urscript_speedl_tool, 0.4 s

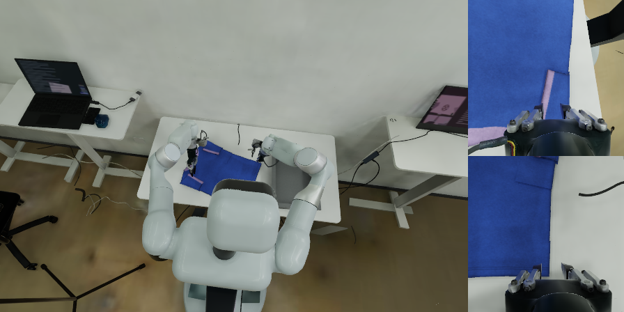R 182 1393 731, -14 96 23, 34 -17 93, 36. L -213 1419 637, 0 85 -52, -27 -50 -82, 29. Camera 1466, 2 88 47, 100 -2 0

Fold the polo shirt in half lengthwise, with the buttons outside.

speedl(in_tool([0.000, 0.000, 0.000, 0.00, 0.00, 0.00]), a=5) # right
rq_move(156) # right
speedl(in_tool([0.005, 0.001, -0.091, 0.04, -0.01, 0.01]), a=5) # left
rq_move(172) # left
